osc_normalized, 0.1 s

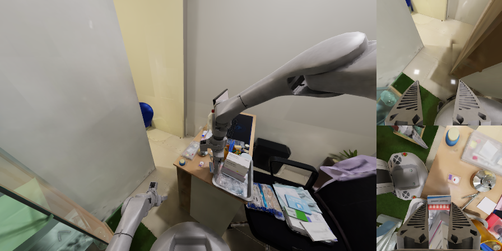R 470 -149 64, -1 -7 -100, 99 -13 0, 70. L 416 237 -217, 46 1 -89, 0 -100 -2, 119. Base. Camera 49 24 643, 84 0 -54, 0 -100 1

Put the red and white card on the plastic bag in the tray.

[-0.037, -0.018, -0.003, -0.001, 0.003, 0.094, -0.08, 0.000, 0.000, 0.000, 0.000, 0.000, 0.000, -0.98, 0.000, 0.000, 0.000]
